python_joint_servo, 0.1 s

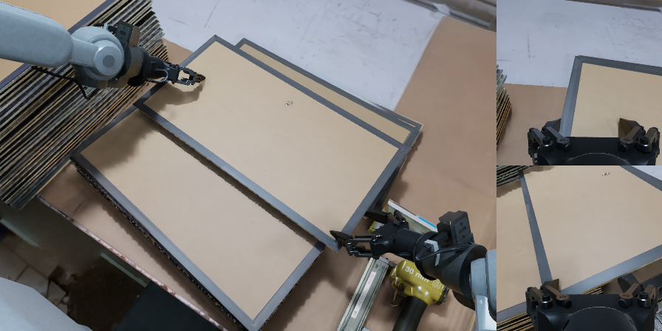R joints 13 13 -49 91 55 -32 -61, 497 -243 126, 19 69 -70, 88 -43 -19, 89. L joints 106 58 -43 -99 -152 -2 -11, 642 265 134, 71 -10 -70, 0 -99 15, 89. Camera 178 -203 823, 41 25 -88, 54 -84 0
right.servo_j([0.223, 0.233, -0.847, 1.583, 0.956, -0.566, -1.062])
right.gripper.move(0.089)
left.servo_j([1.858, 1.016, -0.744, -1.730, -2.655, -0.039, -0.196])
left.gripper.move(0.089)

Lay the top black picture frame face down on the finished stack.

right.servo_j([0.271, 0.399, -0.847, 1.353, 0.892, -0.526, -1.177])
left.servo_j([1.956, 1.083, -0.823, -1.560, -2.699, 0.026, -0.169])
